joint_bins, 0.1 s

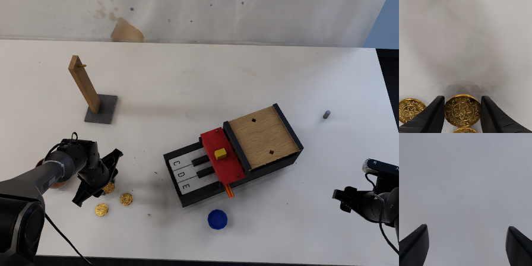R joints -24 66 -33 1 45 -3, 206 -363 119, 28 -10 -96, -31 -95 1, 69. L joints -9 98 -45 -3 40 -63, 265 269 33, 1 0 -100, 85 -52 1, 33. Camera -7 6 875, 46 2 -89, 3 -100 0

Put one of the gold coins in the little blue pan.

128 128 128 128 128 128 178 117 125 126 128 132 120 68
